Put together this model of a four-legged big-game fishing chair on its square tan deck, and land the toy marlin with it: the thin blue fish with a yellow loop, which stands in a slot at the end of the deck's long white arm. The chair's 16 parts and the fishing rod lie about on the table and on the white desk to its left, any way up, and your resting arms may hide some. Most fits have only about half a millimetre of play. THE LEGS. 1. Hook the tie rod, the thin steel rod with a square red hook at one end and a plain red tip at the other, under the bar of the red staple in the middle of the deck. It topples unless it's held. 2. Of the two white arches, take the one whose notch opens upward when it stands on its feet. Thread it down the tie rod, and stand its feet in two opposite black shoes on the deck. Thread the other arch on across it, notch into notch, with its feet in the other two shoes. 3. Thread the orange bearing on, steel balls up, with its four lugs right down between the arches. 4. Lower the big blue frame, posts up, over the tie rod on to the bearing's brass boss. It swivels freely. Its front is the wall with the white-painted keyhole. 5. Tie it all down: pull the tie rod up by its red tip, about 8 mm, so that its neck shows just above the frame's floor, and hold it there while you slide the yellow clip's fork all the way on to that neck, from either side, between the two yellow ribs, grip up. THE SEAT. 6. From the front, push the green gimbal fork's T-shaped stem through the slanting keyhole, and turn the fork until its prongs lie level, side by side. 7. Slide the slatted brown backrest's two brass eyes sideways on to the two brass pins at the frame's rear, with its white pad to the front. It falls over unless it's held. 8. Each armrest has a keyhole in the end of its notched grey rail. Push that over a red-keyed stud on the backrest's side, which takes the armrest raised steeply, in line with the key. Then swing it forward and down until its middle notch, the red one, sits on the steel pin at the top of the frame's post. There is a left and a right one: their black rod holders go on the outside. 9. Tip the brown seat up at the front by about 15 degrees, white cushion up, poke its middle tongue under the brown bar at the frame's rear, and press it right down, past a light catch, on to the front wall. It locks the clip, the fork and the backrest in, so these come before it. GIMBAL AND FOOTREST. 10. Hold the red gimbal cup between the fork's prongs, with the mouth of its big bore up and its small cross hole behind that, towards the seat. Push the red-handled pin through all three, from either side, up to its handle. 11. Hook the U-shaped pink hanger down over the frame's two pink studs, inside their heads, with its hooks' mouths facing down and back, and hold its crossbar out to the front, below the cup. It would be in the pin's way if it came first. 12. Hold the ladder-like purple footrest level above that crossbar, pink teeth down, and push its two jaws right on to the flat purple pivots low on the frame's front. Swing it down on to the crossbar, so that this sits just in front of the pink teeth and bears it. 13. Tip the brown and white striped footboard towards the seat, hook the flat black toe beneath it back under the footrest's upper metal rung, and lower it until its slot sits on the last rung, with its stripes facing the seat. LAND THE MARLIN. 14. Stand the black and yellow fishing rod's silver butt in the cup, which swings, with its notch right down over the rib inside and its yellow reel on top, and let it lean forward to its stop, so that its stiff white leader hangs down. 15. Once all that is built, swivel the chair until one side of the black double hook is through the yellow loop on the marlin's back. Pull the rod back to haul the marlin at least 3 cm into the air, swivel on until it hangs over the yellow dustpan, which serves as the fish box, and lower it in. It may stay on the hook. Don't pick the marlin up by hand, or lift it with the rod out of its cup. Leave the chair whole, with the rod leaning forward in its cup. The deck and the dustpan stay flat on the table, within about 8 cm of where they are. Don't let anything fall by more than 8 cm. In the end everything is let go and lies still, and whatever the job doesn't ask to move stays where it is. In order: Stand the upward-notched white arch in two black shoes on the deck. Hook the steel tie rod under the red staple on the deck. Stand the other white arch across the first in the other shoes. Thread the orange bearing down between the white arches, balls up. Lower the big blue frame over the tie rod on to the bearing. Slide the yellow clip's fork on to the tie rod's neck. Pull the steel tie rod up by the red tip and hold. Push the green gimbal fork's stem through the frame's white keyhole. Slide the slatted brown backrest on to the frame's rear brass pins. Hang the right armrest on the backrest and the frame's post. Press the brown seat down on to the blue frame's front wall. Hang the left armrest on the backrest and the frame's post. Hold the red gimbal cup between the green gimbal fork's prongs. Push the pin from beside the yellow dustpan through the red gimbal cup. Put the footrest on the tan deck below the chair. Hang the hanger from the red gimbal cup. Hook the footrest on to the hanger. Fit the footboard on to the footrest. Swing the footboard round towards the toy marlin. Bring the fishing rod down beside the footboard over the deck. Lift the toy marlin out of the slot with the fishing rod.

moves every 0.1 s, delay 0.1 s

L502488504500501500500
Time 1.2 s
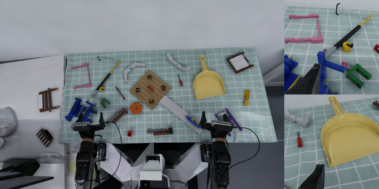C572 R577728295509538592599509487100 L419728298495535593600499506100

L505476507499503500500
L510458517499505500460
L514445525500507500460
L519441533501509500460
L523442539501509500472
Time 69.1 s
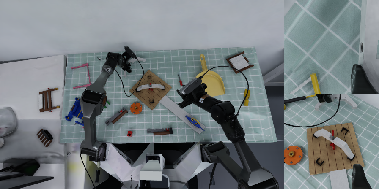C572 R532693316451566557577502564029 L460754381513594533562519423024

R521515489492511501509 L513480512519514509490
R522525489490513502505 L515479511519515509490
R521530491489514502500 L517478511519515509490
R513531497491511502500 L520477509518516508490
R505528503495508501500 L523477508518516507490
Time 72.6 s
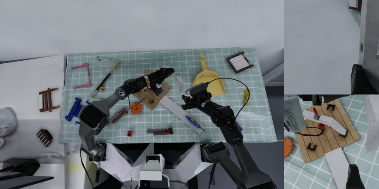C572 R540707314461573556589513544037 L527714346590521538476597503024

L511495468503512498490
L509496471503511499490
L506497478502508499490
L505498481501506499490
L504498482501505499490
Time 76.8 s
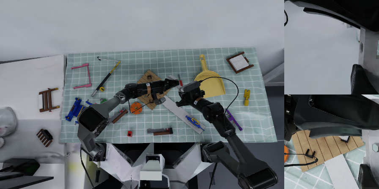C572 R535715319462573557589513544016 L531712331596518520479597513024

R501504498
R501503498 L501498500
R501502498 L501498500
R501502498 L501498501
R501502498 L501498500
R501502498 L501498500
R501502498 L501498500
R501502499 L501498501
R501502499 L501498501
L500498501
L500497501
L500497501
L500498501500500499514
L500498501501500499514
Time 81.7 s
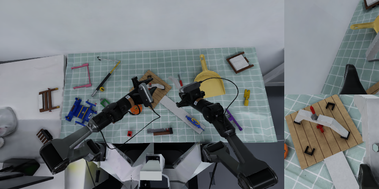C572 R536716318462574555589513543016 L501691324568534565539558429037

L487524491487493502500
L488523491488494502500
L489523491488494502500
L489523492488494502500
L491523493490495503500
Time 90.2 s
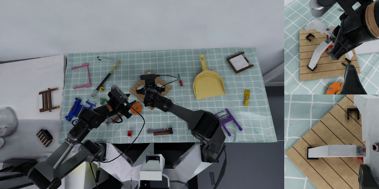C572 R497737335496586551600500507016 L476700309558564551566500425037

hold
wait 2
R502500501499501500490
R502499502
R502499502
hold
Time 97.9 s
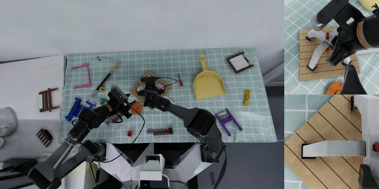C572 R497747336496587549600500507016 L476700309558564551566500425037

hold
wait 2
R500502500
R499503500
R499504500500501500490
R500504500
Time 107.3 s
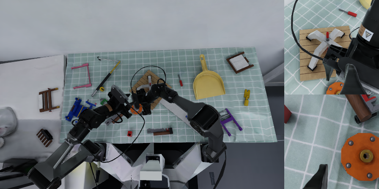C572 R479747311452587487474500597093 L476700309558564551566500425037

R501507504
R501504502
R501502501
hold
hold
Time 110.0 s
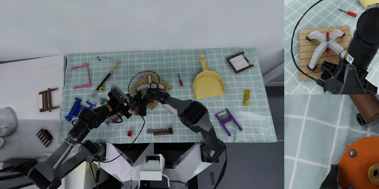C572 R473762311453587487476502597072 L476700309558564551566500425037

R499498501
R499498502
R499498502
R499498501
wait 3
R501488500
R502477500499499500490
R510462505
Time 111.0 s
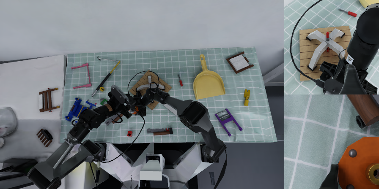C572 R472761311452587487476501597072 L476700309558564551566500425037

R519450510499500499490
R533449518
R544452525499503498490
R547462525499504498490
R544470522499504498490
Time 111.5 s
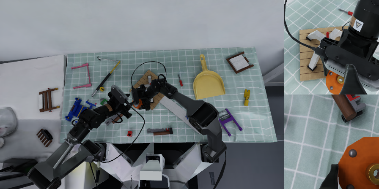C572 R480743317452587487477502597072 L476700309558564551566500425037

R541476519499504498490
R539478518499506497490
R539478519500508497490
R539477520500509497490
R533478522500514497490
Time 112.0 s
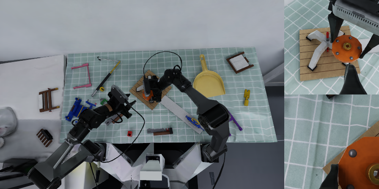C572 R497733326452587491487503599072 L476700309558564551566500425037

R527480524500519496490
R514483524501522496490
R505485524501524497490
R496488523502524499490
R489488523503525501490
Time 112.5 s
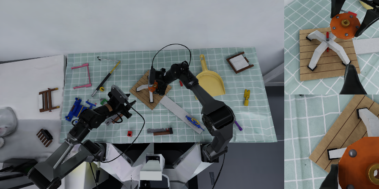C572 R502728334455589502512504599072 L476700309558564551566500425037

R483491520504523503490
R482495518504520503490
R485498515503516503490
R491504511502510502490
R496508508502506501490
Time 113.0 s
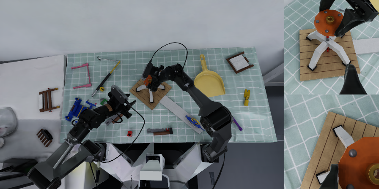C572 R496726341455587518539502592072 L476700309558564551566500425037

R498511506502504500490
R499513503501503500490
R500514502
R500514502500503499490
R500513502
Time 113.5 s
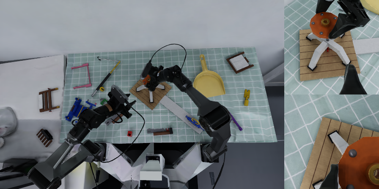C572 R495729343454587521542500591072 L476700309558564551566500425037

R500510501
R501508501
R502506500
R502505500
R502505500
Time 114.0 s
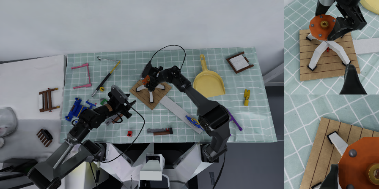C572 R494730343455586521543500590072 L476700309558564551566500425037

R501505500
R501504500
R501503500
R501502500
hold
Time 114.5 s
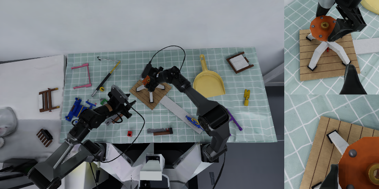C572 R494731343455587522544500590072 L476700309558564551566500425037

hold
hold
R501503499
R503506499
R503506499499501501490
R503505499
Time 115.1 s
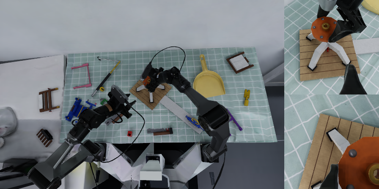C572 R495733342456587521544500590072 L476700309558564551566500425037

R502505498
R503505499
R502502500
R501498501
R501496502
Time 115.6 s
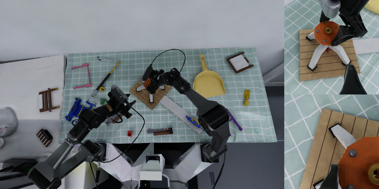C572 R496736341456587521544501590072 L476700309558564551566500425037

R501496502
R501496502
R501496502
R502496502
R501497502
R501497501
R500497500
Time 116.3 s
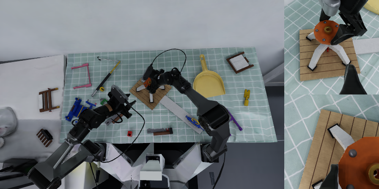C572 R496736342455587521544501590072 L476700309558564551566500425037

R500498500
R500498500
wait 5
R500501500
R500502501
R500503501
R500504501
R500504501
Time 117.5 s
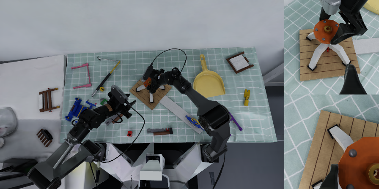C572 R496735342455587521544501590072 L476700309558564551566500425037

R500504500
R501505500
R501505500
R501504500
R500503499
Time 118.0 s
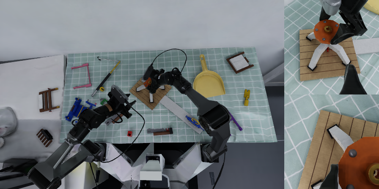C572 R496736342455587521544501590072 L476700309558564551566500425037

R500503499
R499503499
R499502500
R498502500
R499503500
R499502500
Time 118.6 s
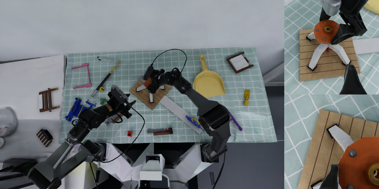C572 R496736342455587521544501590072 L476700309558564551566500425037

R499502500
R500502500
hold
R500502499
R500504500
R500505500
R500507499
R500507499
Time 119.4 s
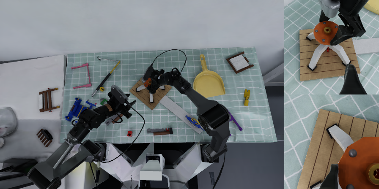C572 R496738342455587521544501590072 L476700309558564551566500425037

R500506499
R500503499
hold
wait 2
R500504499
R500508499500501499490
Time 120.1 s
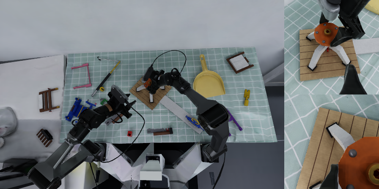C572 R496739342455587521544501590072 L476700309558564551566500425037

R500510499
R499511499
R499509500500499500490
R499508499499498499490
R499507499
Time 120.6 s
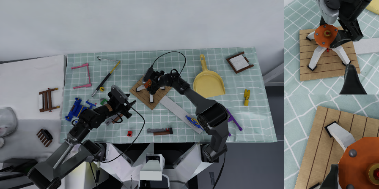C572 R496742342455587522544501590072 L476700309558564551566500425037

R500503499499500500490
R500500500500502500490
R500499500500504500490
R501500499500502500490
R501500499500498500490
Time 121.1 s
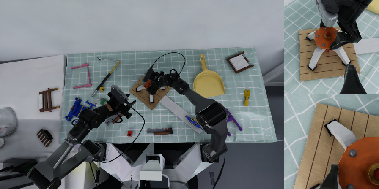C572 R496744342456587522546502589072 L476700309558564551566500425037

R501499499501497500490
R500499498501497500490
R500499498500501500490
R500499499500504500490
R499499500500502500490
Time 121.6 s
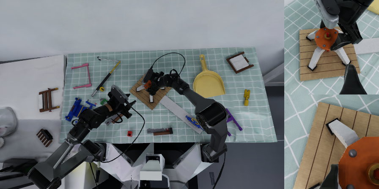C572 R496744342455587521545501589072 L476700309558564551566500425037

hold
R501498501500498499490
R501498501500496499490
R500498500500499500490
R500498499500502500490
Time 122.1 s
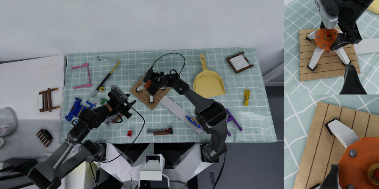C572 R496744342456587521544501590072 L476700309558564551566500425037

R501500500
R500502500500501500490
R500503499
R499504499
R499503499
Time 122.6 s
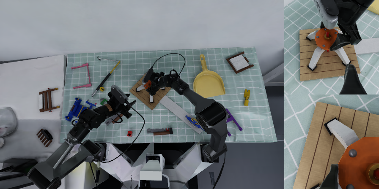C572 R496745342456587522546501589072 L476700309558564551566500425037

R499503499
hold
hold
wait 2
R500501499500499500514
R500501500500499500514
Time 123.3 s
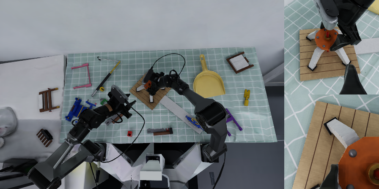C572 R496745342456587522546501589072 L476700309558564551566500425037

R500501499500499500512
hold
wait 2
R503495498
R506490498499501500500
R511480494
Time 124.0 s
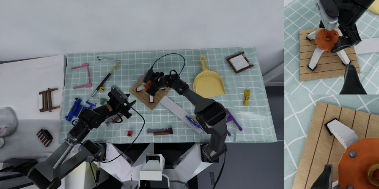C572 R496745342455587522545501589084 L476700309558564551566500425037

R516470492
R514475495
R510484498
R507493499
R505495499
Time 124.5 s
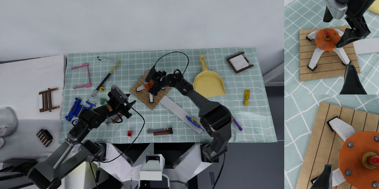C572 R499739340455587522545501589084 L476700309558564551566500425037

R505495500
R505495500
R504496500
R502497500
hold
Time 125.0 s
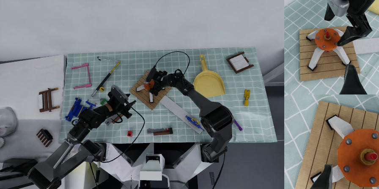C572 R500738340455587522545501589084 L476700309558564551566500425037

hold
hold
hold
R505490498501501500500 L489506507499497503500
R510481496502502501500 L477512513498495506500
R515473493503504503500 L467518516497493509500
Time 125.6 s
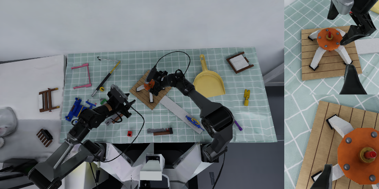C572 R501736340455587522546501589084 L474700311556564552567501426037

R517470492503506503500 L464522514495494511500
R518470492503507504500 L463525513493494511500
R512479494502505503500 L475520507494496508500
R514480493502506503500 L474519505494496507500
R517477490503507504500 L470520504493495508500
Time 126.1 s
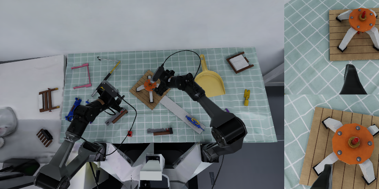C572 R507724336453583530553499585084 L459706317542572555574508433037

R521472488504508505500 L462524506492494510500
R515479493503506504500 L473519503493496507500
R516479492504507505500 L471519500492497507500
R518479489504508506500 L467520498491496507500
R522474486505510507500 L461523497490495507500
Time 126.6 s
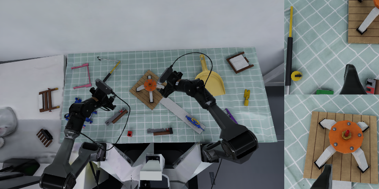C572 R515714331452579538561498579084 L446712320529580553578512439037

R515479492505508506500 L473518497492497505500
R515480492505508506500 L473519494491497504500
R518481489506509507500 L470519492490496504500
R522479486507510508500 L463522490488494504500
R516484491505508506500 L474518491491496502500
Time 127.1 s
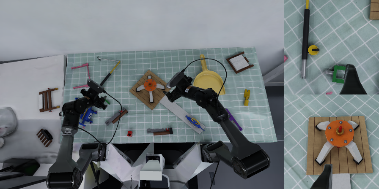C572 R523705324451572549570499571084 L431718319519586547582512444037

R512487493504506505500 L474518487490497502500
R511488493504506505500 L471519484489496501500
R513488492505507506500 L466521481488495501500
R509491496504505505500 L477517485490497500500
R505494500503503503500 L478517483490497499500
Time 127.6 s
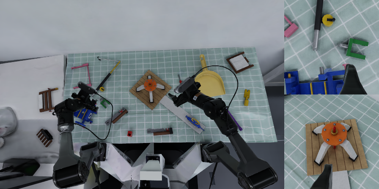C572 R529701320451566557576500566084 L418724315512591539586510449037

R500497503 L476519479490496498500
R499497503 L470521474488495497500
R498497503 L481517479491497497500
R498498503 L484517478491497496500
R499498503 L486518477491497495500
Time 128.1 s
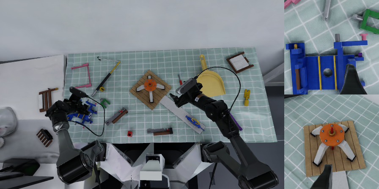C572 R529700320451565558576500565084 L407729308510595531589506454037

R499499501 L485519475491496494500
L488518478492497494500
L494513484494498495500
L499513487495499495500
L501513489496499495500
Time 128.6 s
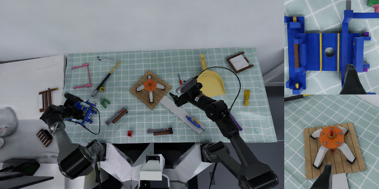C572 R529700320451565558577501564084 L401734302511596525591500459037

L502514490496499495500
L502513492497499496500
L502512494498499496500
L501511494498499496500
L501510495498499497500
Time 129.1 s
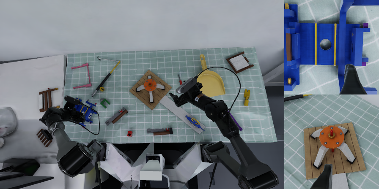C572 R529700320451565558577500564084 L400737298514597522592496460037

L501510496498499497500
L502507497499499497500
L502505498
L503504499
L503504499
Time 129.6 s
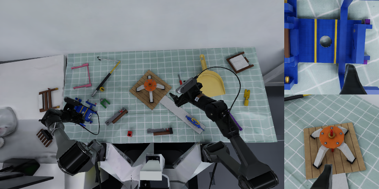C572 R529700320451565558577500564084 L400739297514597521592495461037

L503504499
L503503499
L503502499
L502502499
L502501499
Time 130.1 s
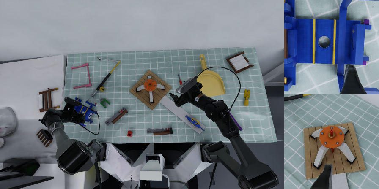C572 R529700320451565558577500564084 L400740297516597521592493462037

hold
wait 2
L502509504
L504519508
L505527510501501500500
L506528510
